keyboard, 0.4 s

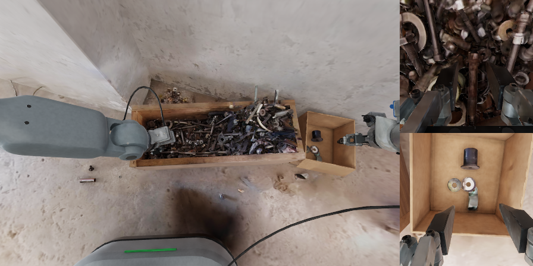R 530 648 149, 10 98 15, 99 -9 -7, 51. L -154 752 173, 9 97 21, 26 18 -95, 30. Camera 868, 0 96 27, 100 0 0

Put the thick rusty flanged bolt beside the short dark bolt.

L> d1 f7 w2 x5
